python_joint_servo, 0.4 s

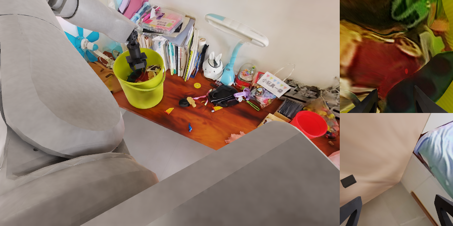R joints -6 -6 3 49 1 -1 -1, 601 -285 -113, 80 -6 -60, 2 -99 13, 89. L joints 40 99 -90 -77 3 -37 42, 231 755 179, -4 -23 -97, -99 14 1, 43. Torso joints -154. Base. Head 63 59. Camera 77 82 857, 23 46 -86, 89 -46 -1
right.servo_j([-0.099, -0.103, 0.045, 0.852, 0.010, -0.023, -0.020])
right.gripper.move(0.089)
left.servo_j([0.694, 1.728, -1.574, -1.347, 0.055, -0.640, 0.739])
left.gripper.move(0.043)
torso.move(-0.154)
base.move(0.000, 0.000, 0.000)
head.move(1.092, 1.030)

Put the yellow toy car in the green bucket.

left.servo_j([0.734, 1.863, -1.471, -1.414, 0.139, -0.682, 0.924])
